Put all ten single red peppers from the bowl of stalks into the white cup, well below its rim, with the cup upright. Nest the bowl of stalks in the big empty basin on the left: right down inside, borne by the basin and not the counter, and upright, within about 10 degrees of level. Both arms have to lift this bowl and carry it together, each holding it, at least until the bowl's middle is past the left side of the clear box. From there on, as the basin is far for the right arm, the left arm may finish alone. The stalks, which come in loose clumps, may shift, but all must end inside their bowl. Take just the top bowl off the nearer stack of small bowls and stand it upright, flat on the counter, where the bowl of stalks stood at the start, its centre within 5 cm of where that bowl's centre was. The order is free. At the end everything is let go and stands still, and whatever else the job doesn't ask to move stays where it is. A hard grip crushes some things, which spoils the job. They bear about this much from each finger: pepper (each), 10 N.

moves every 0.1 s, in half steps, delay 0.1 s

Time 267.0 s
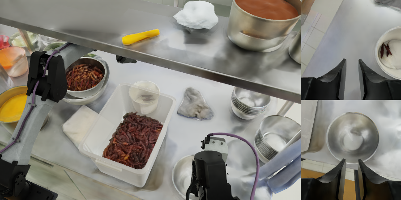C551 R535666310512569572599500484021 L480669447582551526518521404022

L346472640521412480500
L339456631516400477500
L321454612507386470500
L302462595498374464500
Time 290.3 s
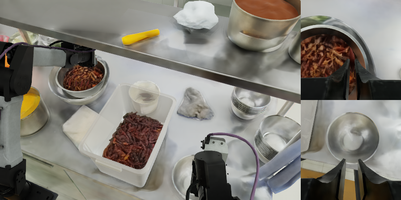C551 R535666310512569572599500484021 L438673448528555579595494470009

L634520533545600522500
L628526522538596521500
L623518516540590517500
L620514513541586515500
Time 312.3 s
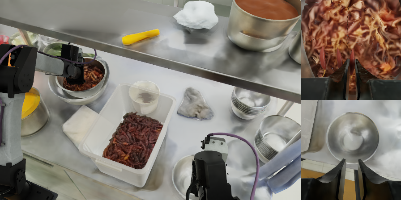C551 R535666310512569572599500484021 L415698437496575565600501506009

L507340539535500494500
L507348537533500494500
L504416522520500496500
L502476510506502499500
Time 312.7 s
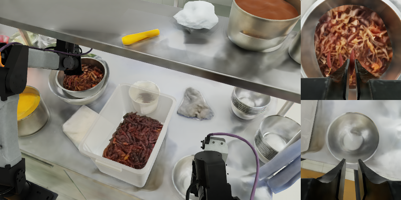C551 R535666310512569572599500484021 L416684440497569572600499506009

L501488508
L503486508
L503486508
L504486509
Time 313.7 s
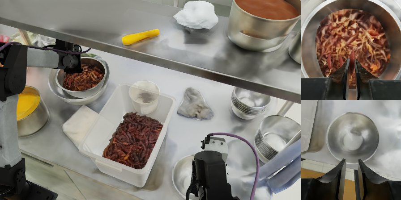C551 R535666310512569572599500484021 L416682441497568573600498506009

L503492504
L502494502
L502494502
L502494502
L500494502
L500494502
L500494502
L500494502
L500494502
L500494502
L502494502
L500494502
L500494502
L500496502
L502494502
L502496502
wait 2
L519474527514510497500
L540452554524522498500
L577452565531552503500
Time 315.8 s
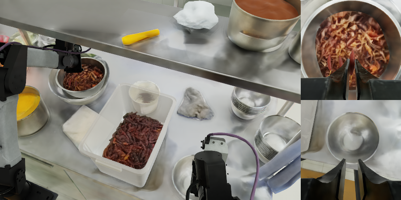C551 R535666310512569572599500484021 L417680443499565576600498502009

L612460569536576506500
L642488555537596514500
L662516542536608520500
L662542521527606524500
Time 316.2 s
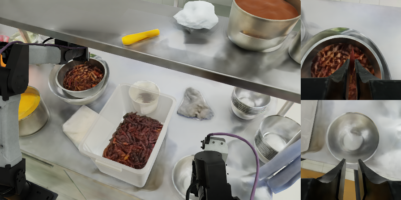C551 R535666310512569572599500484021 L430670454524550583596503471009

L654550509520600523500
L645540502524592520500
L639540495523588516500
L632552476513582516500
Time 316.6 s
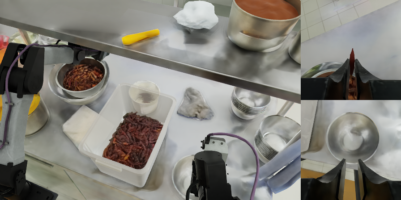C551 R535666310512569572599500484021 L455669460560539570568522430009

L627564461503578516500
L617572438489570516500
L610578421477564516500
L600582401466560516500
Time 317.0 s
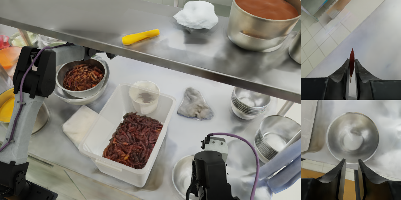C551 R535666310512569572599500484021 L471667459577537553543532416009

L593586388460558515500
L594594355447556520500
L595598328437554522500
L575626330437540532500
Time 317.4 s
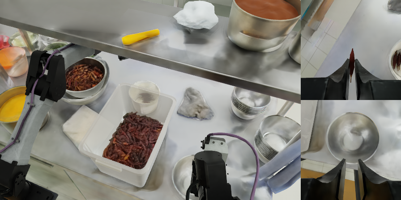C551 R535666310512569572599500484021 L489667446586545525514526405009

L551650342442526541500
L514676377452512547500
L486688413463500553500
L469674441473494552500
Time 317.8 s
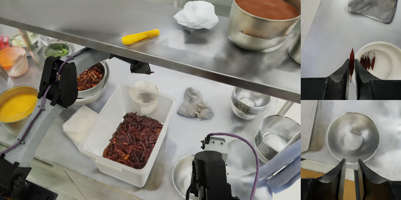C551 R535666310512569572599500484021 L499680428580560506499511401009

L463654454481492550500
L464626456481496540506
L467608451479498532506
L484526477489500508500
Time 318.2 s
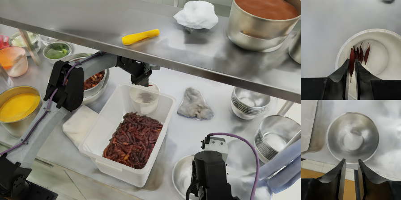C551 R535666310512569572599500484021 L497691426571571507500509400012

L499452504500502488500
L499404514501504469500
L502352522502508453500
L469354565513498451508
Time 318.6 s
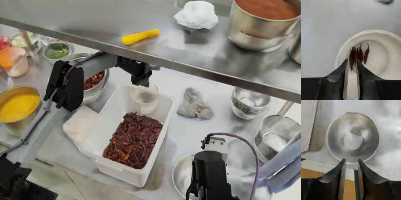C551 R535666310512569572599500484021 L497688426574567506499510400014

L437384603522486455508
L407436616523468467505
L391476617520456476500
L391488595515448481500
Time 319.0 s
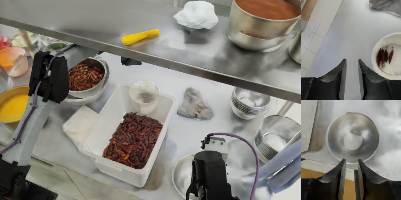C551 R535666310512569572599500484021 L486670444584549523512524404021

L396474586517442483500
L388458575511430482500
L378446569507420481500
L360452558496406476500
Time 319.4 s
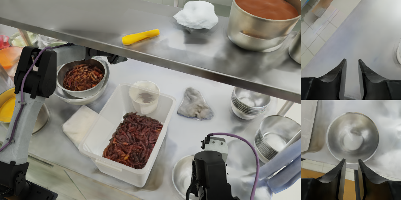C551 R535666310512569572599500484021 L469672454577543547539526412021

L346466546487396472500
L328504515466382472500
L315536487448372471500
L307554454438364475500
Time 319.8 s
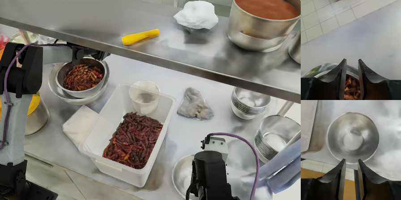C551 R535666310512569572599500484021 L444670457547544577582511444021

L302564428433358478500
L326566414440374484500
L351566407448392491500
L396608409449424501500
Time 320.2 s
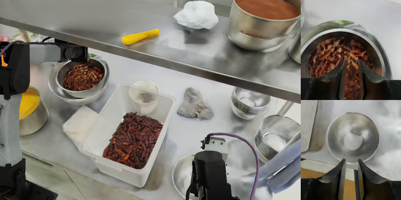C551 R535666310512569572599500484021 L422673451510559580600495492021

L429646411448450505500
L455628429458470506500
L467612441465480506500
L470596448471484507500
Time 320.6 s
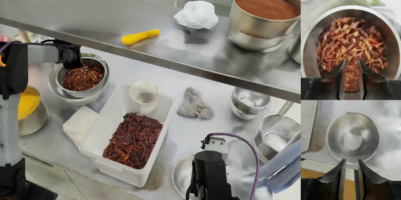C551 R535666310512569572599500484021 L415681445495569572599494513021

L474578456475486507500
L474572458477486506500
L476572458477488506500
L479566461479490506500
